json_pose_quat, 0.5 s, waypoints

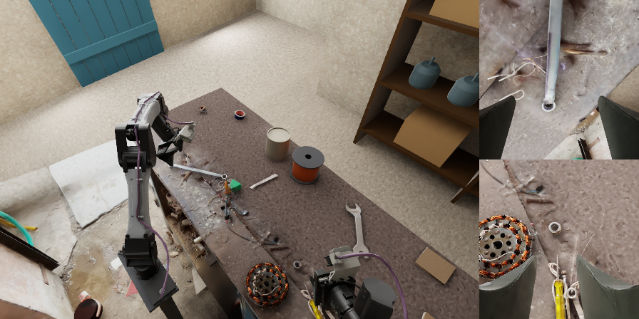R 325 -66 140, 44 80 -41, 88 -48 0, 41. L 301 617 73, 26 -42 -87, -81 -59 5, 87. Camera -4 -133 845, 45 53 -72, 76 -65 0
{"right": {"position": [0.325, -0.066, 0.140], "rotation": [0.277, -0.724, -0.428, -0.466], "gripper": 0.041}, "left": {"position": [0.301, 0.617, 0.073], "rotation": [0.135, 0.864, -0.433, 0.218], "gripper": 0.087}}

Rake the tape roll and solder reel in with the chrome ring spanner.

{"right": {"rotation": [0.277, -0.724, -0.428, -0.465], "gripper": 0.042}, "left": {"position": [0.303, 0.623, 0.065], "rotation": [0.137, 0.843, -0.457, 0.247]}}
